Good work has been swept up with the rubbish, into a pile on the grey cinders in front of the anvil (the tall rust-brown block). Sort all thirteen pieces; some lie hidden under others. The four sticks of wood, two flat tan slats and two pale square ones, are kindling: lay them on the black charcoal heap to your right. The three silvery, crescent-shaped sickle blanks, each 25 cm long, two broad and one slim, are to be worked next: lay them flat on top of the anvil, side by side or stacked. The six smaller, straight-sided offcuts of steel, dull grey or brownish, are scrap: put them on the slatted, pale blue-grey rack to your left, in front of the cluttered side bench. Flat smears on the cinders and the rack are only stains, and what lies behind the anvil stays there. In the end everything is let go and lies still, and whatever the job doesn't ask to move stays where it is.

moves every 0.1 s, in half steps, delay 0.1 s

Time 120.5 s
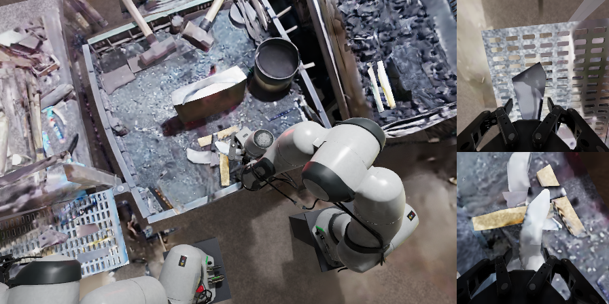C579 R527818308485599501514502599076e575655278 L320768191501600499475501597084e423641200

R480538510
R482534510
R482530510
R484526508
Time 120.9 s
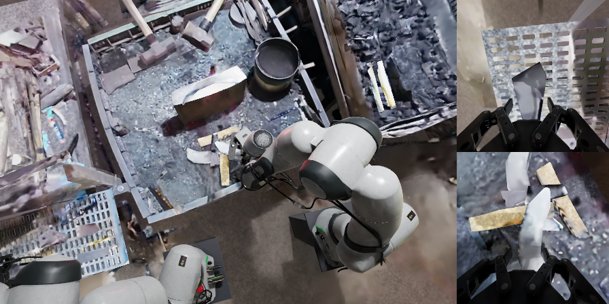C579 R527820308485599500514502599076e575656279 L320768191501600499475501597084e423641200

R484524508
R484522508
R484522508
R486522506
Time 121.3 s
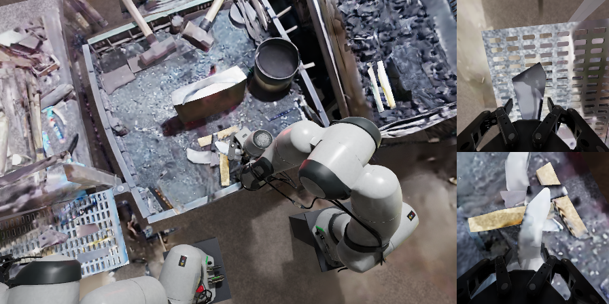C579 R526820308485599501514501599076e574657279 L320768191501600499475501597084e423641200

R492518506
R498512506
R502504506
R504498506
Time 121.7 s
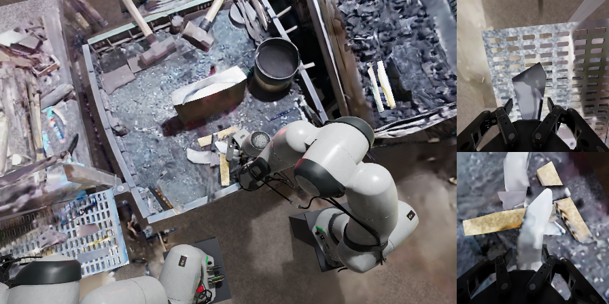C579 R524824308484599501514501599076e572660280 L320768191501600499475501597084e423641200

R504492502
R502492500
R502492498
R502492498
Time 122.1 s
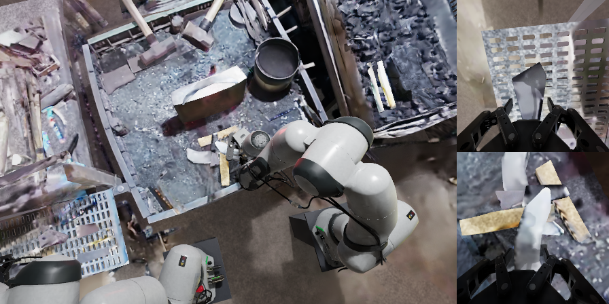C579 R524824309485599502513500599076e572660280 L320768191501600499475501597084e423641200

R502492498
R502492498
R502492498
R504494496
R504496496
R506498494
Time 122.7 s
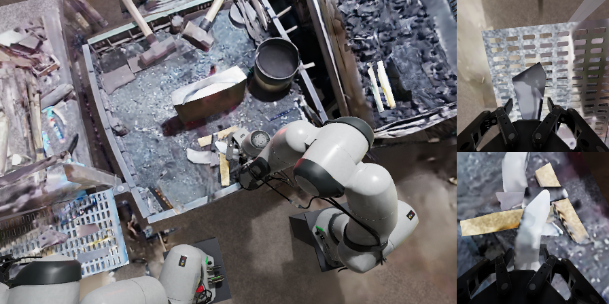C579 R524823310484599502513500599076e572660280 L320768191501600499475501597084e423641200

R506498494
R506500494
R504498496
hold
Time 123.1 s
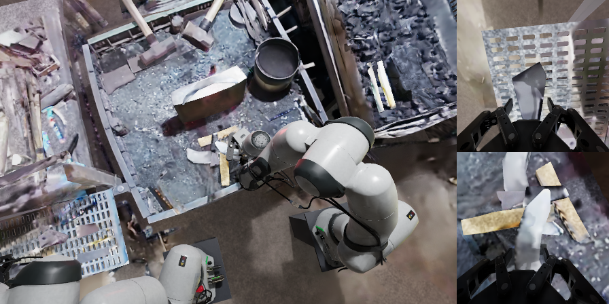C579 R525823309485599502513500599076e572660280 L320768191501600500475501597084e423641200

R500500498500500500460
R500500500500500500460
R500500500500500500460
R500502500500500500460
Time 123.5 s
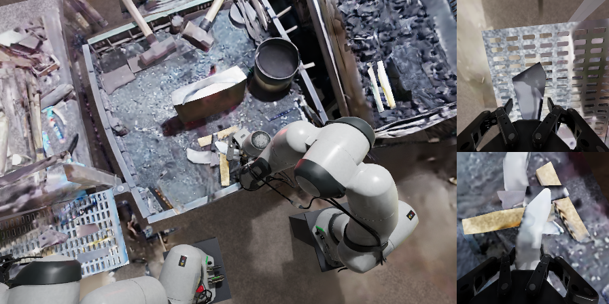C579 R525823309485599502513500599058e572659280 L320768191501600500475501597084e423641200

R498502500500500500460
R498502500500500500460
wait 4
R498466500
R498430500
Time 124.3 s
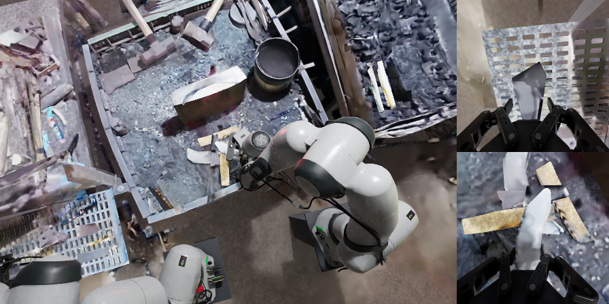C579 R525823309485599502513500599058e573659279 L320768191501600500475501597084e423641200

R500396500498500490490
R500366502500500482490
R498346504500500478490
R494338502501500476490
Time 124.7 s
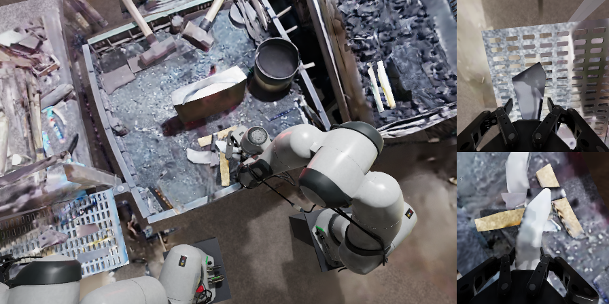C579 R526814309492600499513502599058e574652273 L320768191501600500475501597084e423641200

R492378498502500486490
R496422500502500494490
R500464504
R506490508
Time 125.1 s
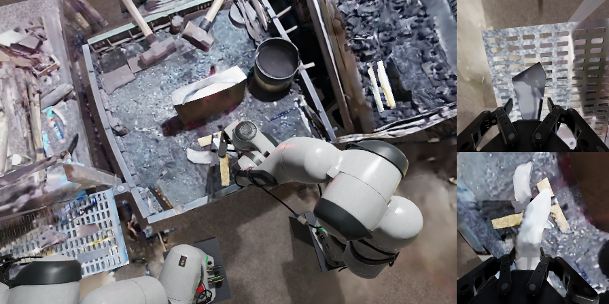C579 R524797308501600499514501599058e577641260 L320768191501600500475501597084e423641200

R502496512
R496494514
R490492514
R488492512
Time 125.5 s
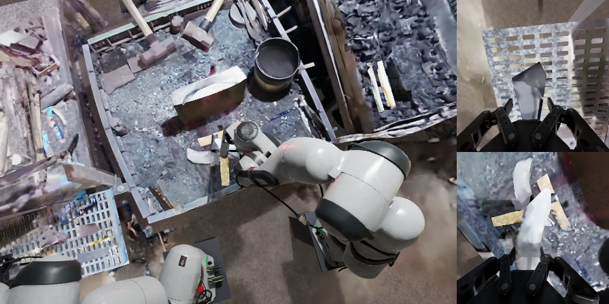C579 R526798307502600499514501599058e578641259 L320768191501600500475501597084e423641200

R488492510
R490492510
R494496506
R498498504
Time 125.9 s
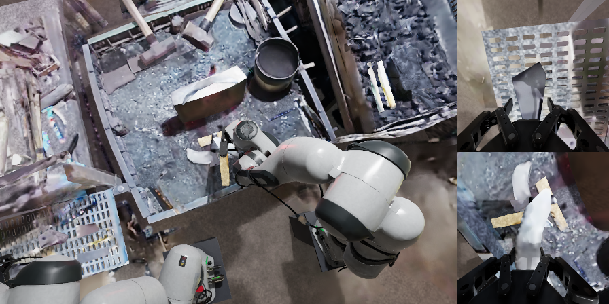C579 R525797309501600500514500599058e578641259 L320768191501600499475501597084e423641200

hold
hold
hold
hold
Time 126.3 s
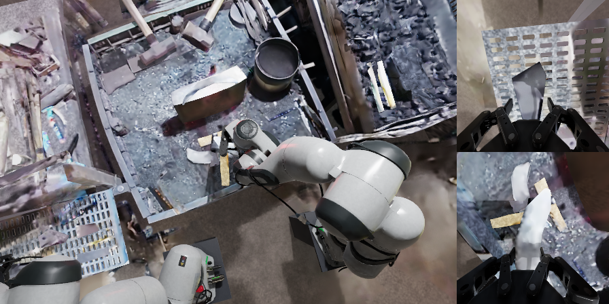C579 R525797309500600500514500599058e578641260 L320768191501600499475501597084e423641200

R500500496
R500500496
hold
hold
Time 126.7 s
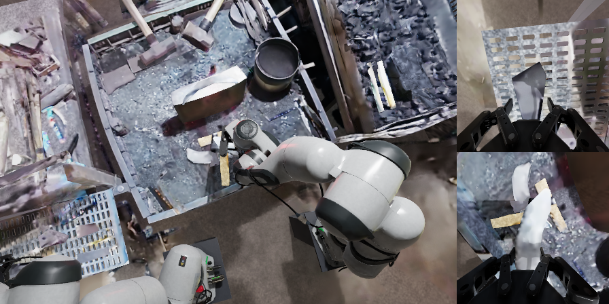C579 R525797309500600500513500599058e578641260 L320768191501600499475501597084e423641200

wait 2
R498480500500498500490 L502472500
R492462502500494500490 L502444500
R486432504500492500490 L530416511500512500500
R484410504500490498490 L563396523500522498500
R480384506498488498490 L611412542500540498500
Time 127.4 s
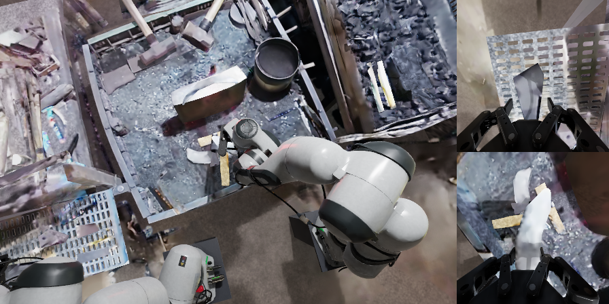C579 R523793310499600501510499599058e580639258 L320762192499600499477501597084e427639199

R476368509498486498490 L651434555502554496500
R474362513498484498490 L679458564502562496500
R472360515498484498490 L692470568502566496500
R469368527498482496490 L690474568502566500500
